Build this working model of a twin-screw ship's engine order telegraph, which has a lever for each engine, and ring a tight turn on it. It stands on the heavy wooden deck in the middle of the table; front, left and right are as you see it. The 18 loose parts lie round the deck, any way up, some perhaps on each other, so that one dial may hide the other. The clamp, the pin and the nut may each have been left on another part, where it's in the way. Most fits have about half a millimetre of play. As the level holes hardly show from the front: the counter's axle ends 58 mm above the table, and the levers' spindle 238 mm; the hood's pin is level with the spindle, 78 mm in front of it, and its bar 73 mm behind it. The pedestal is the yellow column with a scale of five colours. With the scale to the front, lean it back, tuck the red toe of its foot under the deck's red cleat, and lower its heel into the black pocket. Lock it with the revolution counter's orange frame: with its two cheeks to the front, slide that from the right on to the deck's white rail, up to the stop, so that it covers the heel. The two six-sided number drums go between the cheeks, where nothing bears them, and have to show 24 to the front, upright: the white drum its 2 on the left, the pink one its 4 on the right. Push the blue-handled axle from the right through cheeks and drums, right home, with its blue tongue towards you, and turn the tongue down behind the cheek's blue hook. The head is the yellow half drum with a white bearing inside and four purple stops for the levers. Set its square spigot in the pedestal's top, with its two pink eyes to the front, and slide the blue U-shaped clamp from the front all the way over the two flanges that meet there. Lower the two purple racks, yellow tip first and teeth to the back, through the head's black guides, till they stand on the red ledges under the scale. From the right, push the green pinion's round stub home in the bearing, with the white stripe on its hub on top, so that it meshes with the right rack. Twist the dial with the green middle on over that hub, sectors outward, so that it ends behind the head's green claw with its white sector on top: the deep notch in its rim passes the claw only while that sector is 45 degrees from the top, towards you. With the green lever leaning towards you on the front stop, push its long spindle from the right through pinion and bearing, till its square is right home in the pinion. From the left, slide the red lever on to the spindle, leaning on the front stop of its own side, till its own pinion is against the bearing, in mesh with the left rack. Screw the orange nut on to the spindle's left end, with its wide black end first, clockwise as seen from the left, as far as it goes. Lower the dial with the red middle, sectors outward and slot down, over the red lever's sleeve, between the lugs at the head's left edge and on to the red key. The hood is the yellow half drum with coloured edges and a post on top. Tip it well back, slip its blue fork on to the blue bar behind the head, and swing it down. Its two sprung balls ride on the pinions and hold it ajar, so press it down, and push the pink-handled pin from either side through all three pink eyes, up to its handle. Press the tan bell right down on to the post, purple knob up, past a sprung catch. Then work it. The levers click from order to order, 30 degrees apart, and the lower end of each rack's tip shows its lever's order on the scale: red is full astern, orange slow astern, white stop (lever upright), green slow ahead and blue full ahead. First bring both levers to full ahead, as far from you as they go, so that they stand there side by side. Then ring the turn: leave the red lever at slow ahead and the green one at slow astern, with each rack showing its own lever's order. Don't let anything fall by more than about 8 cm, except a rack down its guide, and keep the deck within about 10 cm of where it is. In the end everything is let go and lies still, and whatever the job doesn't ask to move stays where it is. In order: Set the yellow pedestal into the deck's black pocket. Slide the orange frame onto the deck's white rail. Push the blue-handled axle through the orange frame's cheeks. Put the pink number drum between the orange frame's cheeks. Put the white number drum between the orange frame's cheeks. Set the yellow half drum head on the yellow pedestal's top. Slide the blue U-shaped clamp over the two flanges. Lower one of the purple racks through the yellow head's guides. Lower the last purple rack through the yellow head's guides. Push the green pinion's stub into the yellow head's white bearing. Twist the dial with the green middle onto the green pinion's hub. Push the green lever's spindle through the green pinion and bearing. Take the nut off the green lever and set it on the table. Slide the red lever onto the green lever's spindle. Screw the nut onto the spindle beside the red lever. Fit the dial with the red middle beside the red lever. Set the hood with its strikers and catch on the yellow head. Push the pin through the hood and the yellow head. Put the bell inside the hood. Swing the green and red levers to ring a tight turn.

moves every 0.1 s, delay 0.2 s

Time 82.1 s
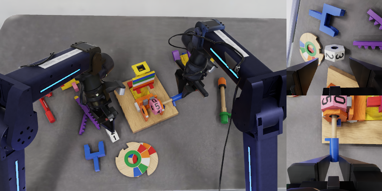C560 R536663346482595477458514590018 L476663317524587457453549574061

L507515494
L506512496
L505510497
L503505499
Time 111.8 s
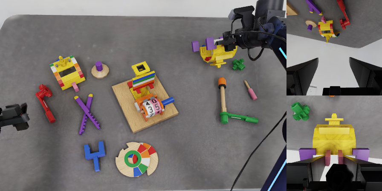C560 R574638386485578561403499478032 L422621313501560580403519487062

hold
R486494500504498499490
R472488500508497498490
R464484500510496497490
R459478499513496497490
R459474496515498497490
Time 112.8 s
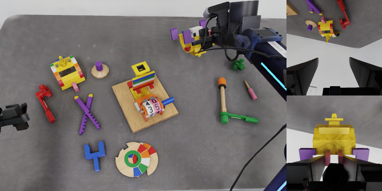C560 R550625384481562576405509469032 L422621313501560580403519487062

R475480489512500502490
R475482487512500503490
R474482483512500503490
R474483482512500503490
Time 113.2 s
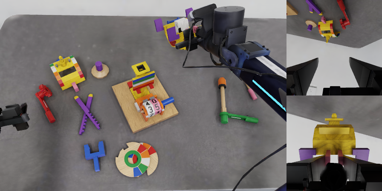C560 R536617378476548584407511466032 L422621313501560580403519487062

R475484481512500505490
R477487478511500505490
R478488477510500505490
R479490475510499506490
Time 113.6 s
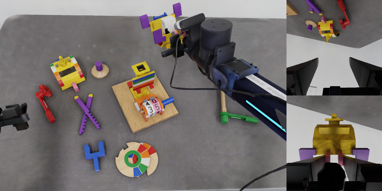C560 R525613370470536589407512464032 L422621313501560580403519487062

R481491473510499507490
R482492473510500508490
R484492471509500508490
R487493469509500509490
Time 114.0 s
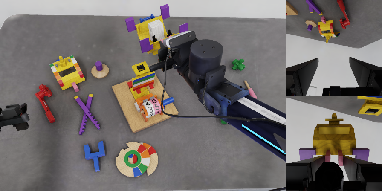C560 R516611360464524590408509461032 L422621313501560580403519487062

R490494471508500509490
R496494484506501506490
R499496487505501505490
R501498485504502505490
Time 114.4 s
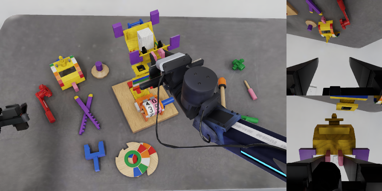C560 R509610348459513590409504458032 L422621313501560580403519487062

R499500483504501505490
R499498487504500505490
R501497492503501504490
R502500495502502503490
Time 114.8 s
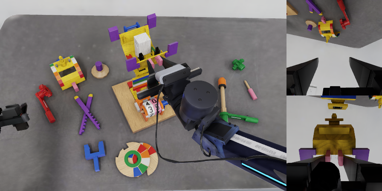C560 R508610343458508590410502457032 L422621313501560580403519487062

R503504496502502502490
R503506497501502502490
R502507498
R502507498
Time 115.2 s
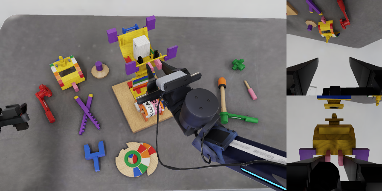C560 R507611340457504590410500457032 L422621313501560580403519487062

R502506498501502501490
R503503500
R503501500
R503501501
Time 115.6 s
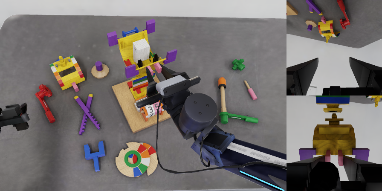C560 R507613339457503590410499457032 L422621313501560580403519487062

R503502501
R503501501
R502501501
hold
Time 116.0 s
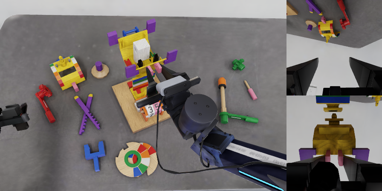C560 R507612339457502590410499457032 L422621313501560580403519487062

hold
hold
hold
hold
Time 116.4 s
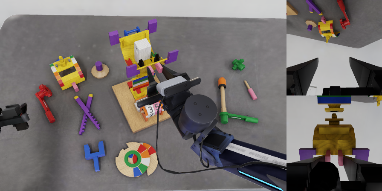C560 R508613340458502591409499458032 L422621313501560580403519487062

R500504500
R500507501
R499507501
R500505501
R500505501
R500504500
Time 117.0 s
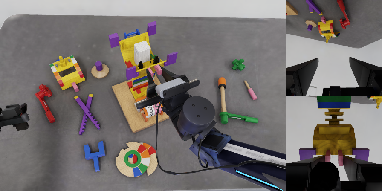C560 R507615340458503591409499458032 L422621313501560580403519487062

R501505500499500499490
R501508500
R500508501
R500507501
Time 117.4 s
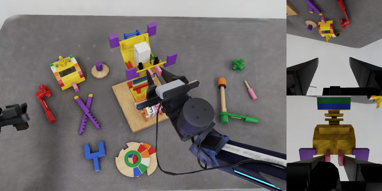C560 R508616340458502591409499458032 L422621313501560580403519487062

R501504501
R501503500
R501503500
R501503501
R501503501
R500503500
R500503500
R500503500
R500502500
R500502500
R500502500
R500502500
R500501500 L510510504494501496514
R500499500500500500490 L520520507488502492514
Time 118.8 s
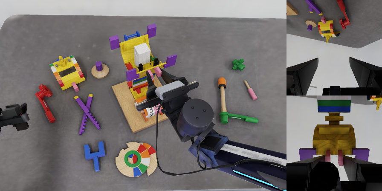C560 R508617340458502591409499458032 L422621313501560580403519487062

R500499500500500500516 L525526507483502490508
R500499500500500500516 L525526506483501491500
R500499500500500500514 L527526503483501493500
L527527501482500494500
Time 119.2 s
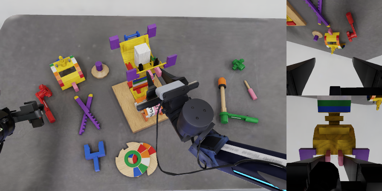C560 R508617340458503591409499458039 L430629315510571570404526488075

L517517500488499496500
L516517498488499498500
L521520496486500499500
L518519496488500499500
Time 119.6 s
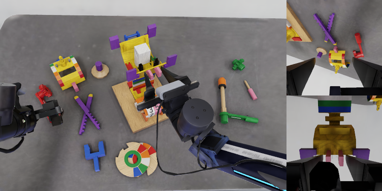C560 R508617340458503591409499458047 L438637316517582555406530484075

R503500493 L517519493488499500500
R506500486 L521521492486499501500
R506501487 L518520492488499502500
R507503487 L516520490488499503500
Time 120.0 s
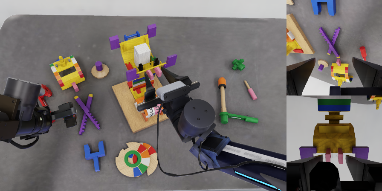C560 R508616338458502591409499458047 L447645314519590540406528481075

R508504484 L518522488487499505500
R507504486 L516520488488499505500
R504504493 L515520486488499506500
R502504498 L517522484487499508500
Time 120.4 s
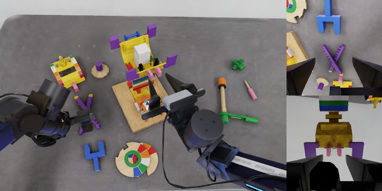C560 R511616333458502591409498458047 L455653310516596524405522478075

R501503500 L514521484489499507500
R516503499498502497500 L511520482490498509500
R531504498496504495500 L511521480490499510500
R531503498495504495500 L510521480490499510500
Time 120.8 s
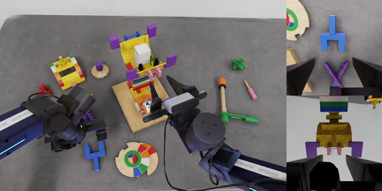C560 R512616332458502591409499458047 L462661304510599509403511476075

R530506503493504494500 L503511489495498507500
R533507508492505494500 L498503497498498504500
R534506511491506494500 L496500500500499503500
R534504507491505495500 L496501500
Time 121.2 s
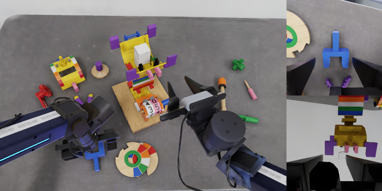C560 R523616332464508593407501464047 L466667299502600500403502476075

R536503504490505496500 L496501499
R536503502490506496500 L496501499
R535504498490506497500 L497501499
R535505494490506498500
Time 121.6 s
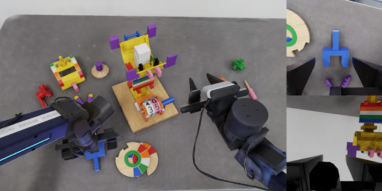C560 R540617335475522594404504474047 L466667299501600500403501475075

R535503492490506499500
R534503488489506500500
R533504484489506500500
R531504482489506501500
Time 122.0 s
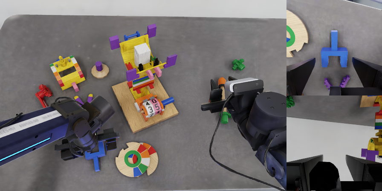C560 R554618333485534593402504483047 L465667299500600500403500475075

R529505478489506502500
R526504475490506503500
R522504475491506503500
R514503483494504502500
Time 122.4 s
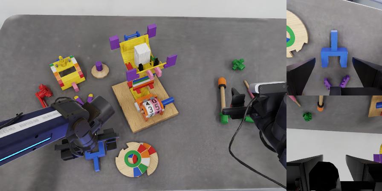C560 R567619326494546589400501492047 L465667299500600500403500475075

R509503484495503502500
R508502484496503502500
R507501484496503503500
R506501487496502503500
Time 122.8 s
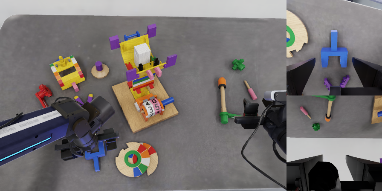C560 R573620319498553585400499498047 L465667299500600500403500475075

R504500490497502502500
R503500492
R503500493499501501500
R503499493499501502500
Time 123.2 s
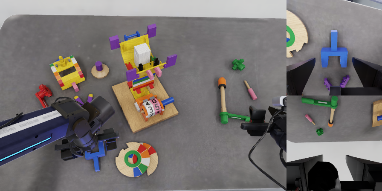C560 R575621314500557582400497502047 L465667299500600500403500475075

R502499493499501502500
R502499494499501501500
R501499497
R500498499
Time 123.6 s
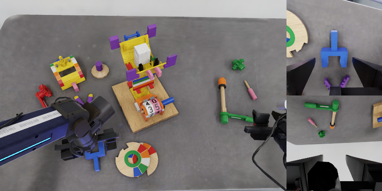C560 R576621311501558581400495504047 L465667299500600500403500475075

R499498500
R499497500
R499497500
R499498500
R500498501
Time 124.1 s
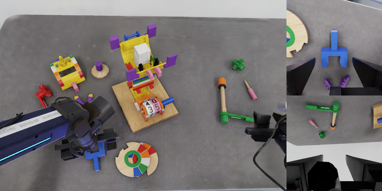C560 R577621310501559581400495505047 L465667299500600500403500475075

R500499501
hold
hold
hold
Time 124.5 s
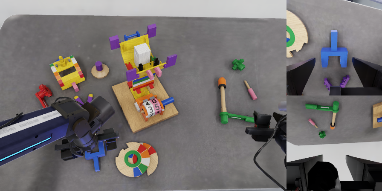C560 R577621310501559581400495505047 L465667299500600500403500475075

L500508500
L500516500
L500520500
L501518501
L501514502
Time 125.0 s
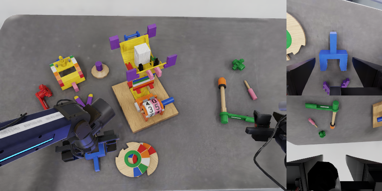C560 R577621311501558581400495505047 L465671298499600499403499475075

L500512501
L500507501
L500503501
L500501501500500500460
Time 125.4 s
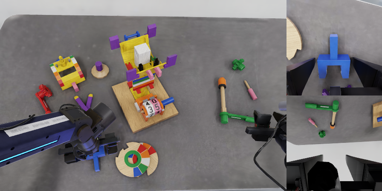C560 R577621311501558581400495505047 L465675298499600500403499475075

L499501500500500500460
L499501500500500500460
L500501501500500500460
L500501501500500500460
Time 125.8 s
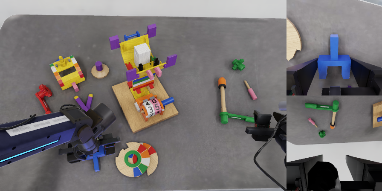C560 R577621311501558581400495505047 L465676298499600500403499475060

L500501500500500500460
L500493500
L500486500
L499475500
L499468499
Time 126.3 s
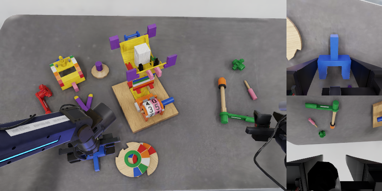C560 R577621311501558581400495505047 L465676299499600500403499475060

L498478498
L498491497
L498499496
L499499498
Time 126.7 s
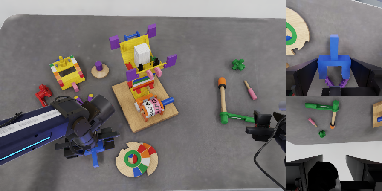C560 R577621311501558581400495505047 L465666299500600501403500475060

hold
L500499498
hold
hold
hold
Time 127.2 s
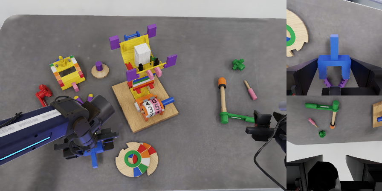C560 R577621311501558581400495505047 L465666299499600500403499475060

hold
R489505509501496497482 L510500503500497495490
R477509518502491494482 L520500505500494491490
R477510520503491493489 L525500506500493489490
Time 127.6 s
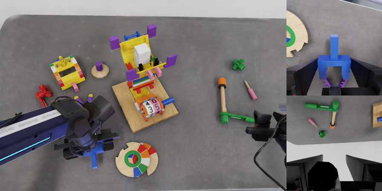C560 R576621311500558581400495503043 L465666299499600500403499475060

R475507516505492492500 L528499507499493488490
R469505512507491492500 L529499507499493487490
R472504510507492493500 L527498506499494488490
R472503507507493494500 L527497506498494488490
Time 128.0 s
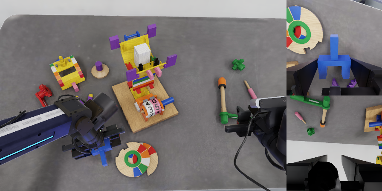C560 R565625317493556583401504489029 L473666300511599500406510467060

R468503504507492494500 L528497506498493487490
R467503503507492495500 L528496506498494487490
R467504500508492496500 L527495506498494487490
R466504497509492496500 L527495505497495488490
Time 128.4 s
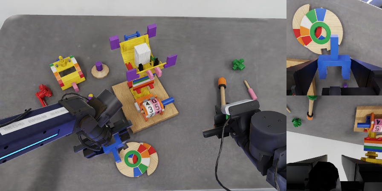C560 R552628319486550585404513476029 L482665302525597499412522459060

R465503496509493496500 L529493505497495487490
R466503493508493497500 L529492505497495487490
R467504490508494498500 L528491505497495487490
R467505488508494498500 L528491504496496487490
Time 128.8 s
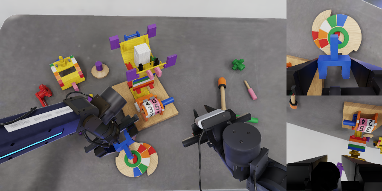C560 R538630317477543587408521466029 L491664304538593498418532452060

R481501493506497499500 L519494503497498491490
R482502491505497500500 L511497502499499495490
R476506486506496499500 L505498501
R470510481506494499500 L504499501
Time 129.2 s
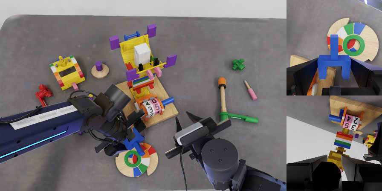C560 R527632313470536588412526460029 L498662305548588497425539447060

R483504489505497500500 L503499501
R485505487505498500500 L503499501
R481510482505497499500 L502499501
R477514477505495499500
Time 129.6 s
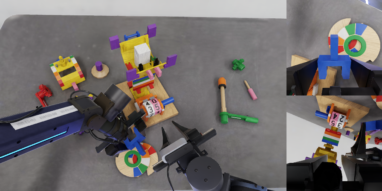C560 R517635307463531588416529455029 L498662305549587497426540447060

R487507486504498500500
R490511487503499500500
R489518483503498498500
R487522481503497497500
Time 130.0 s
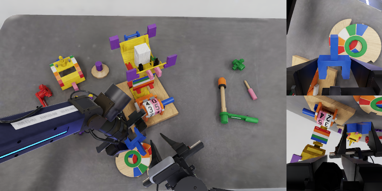C560 R510639300458527587419533451029 L499662305550587497426541447060

R492512488
R497511494501501499500
R499515496500501498500
R500517496500500497500
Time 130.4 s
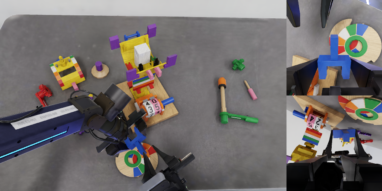C560 R505646294456526586423537449029 L499661305550587497426541447060

R500513496
R500510497500501499500
R501509498
R501509498500501499500
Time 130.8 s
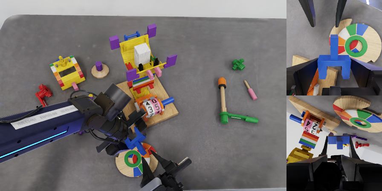C560 R505651293456528585424539448029 L499661305550587497426541447060

R501508498500501499500
R501508498500500498500
R502507499
R502505500
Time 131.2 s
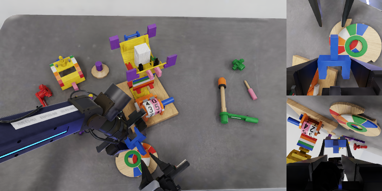C560 R504654292456528585425540447029 L499661305550587497426541447060

R501503500
R501502500
R501502500
R501502500
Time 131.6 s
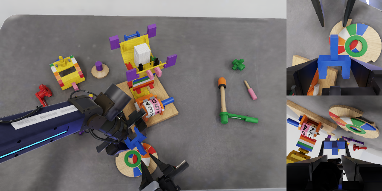C560 R504655291456529585425541447029 L499661305550587497426541447060

R501502500
hold
hold
hold
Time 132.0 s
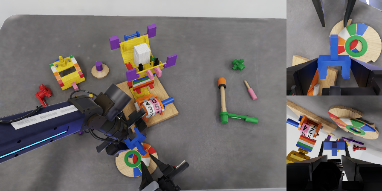C560 R504655291456529585426541447029 L499661305550587497426541447060

R498502506
R494504511
R492504511
R491502509
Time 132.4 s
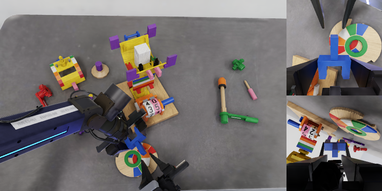C560 R504656293457529586425542448029 L499661305550587497426541447060

R492501508
R493501507
R494501505
R495501505
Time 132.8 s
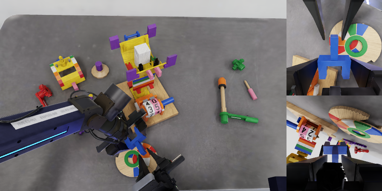C560 R502658296457529586425541448029 L499661305550587497426541447060

R494501506
R495501506
R496500503
R497500501
